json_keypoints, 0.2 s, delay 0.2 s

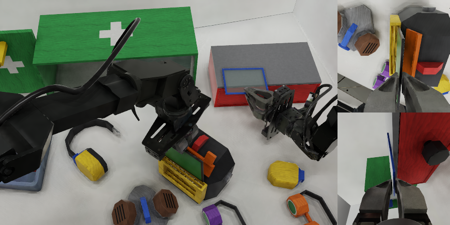R 425 -178 95, 84 53 -12, -16 2 -99, 4. L 235 8 181, -7 -9 -99, 71 -70 1, 3. Camera -104 59 826, 55 -4 -83, -7 -100 0
{"right": {"points": [324.9, -242.1, 110.1, 427.1, -178.1, 107.4, 423.3, -177.7, 83.3]}, "left": {"points": [243.5, 18.4, 300.4, 243.3, -0.1, 181.3, 227.2, 15.7, 181.0]}}

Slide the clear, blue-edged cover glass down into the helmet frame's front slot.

{"right": {"points": [324.8, -242.1, 110.0, 426.7, -178.0, 105.2, 423.6, -177.7, 85.4]}, "left": {"points": [240.4, 15.8, 297.0, 241.2, -1.6, 177.9, 227.0, 12.4, 177.4]}}
